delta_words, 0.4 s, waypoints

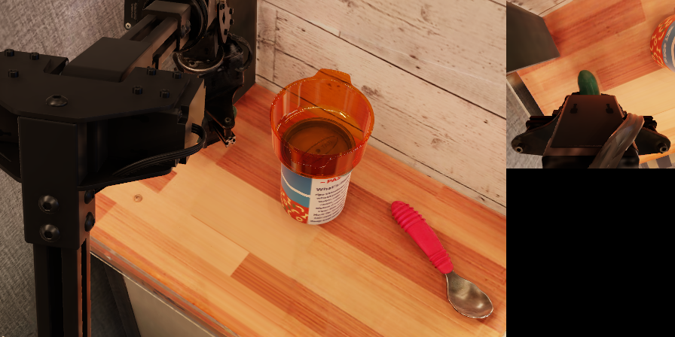R -45 569 450, 0 100 0, 51 0 -86, 20. Camera 611, 0 82 58, 100 0 0

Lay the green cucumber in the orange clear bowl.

R right 7 up 98 near 5 tipaway 0 close 20
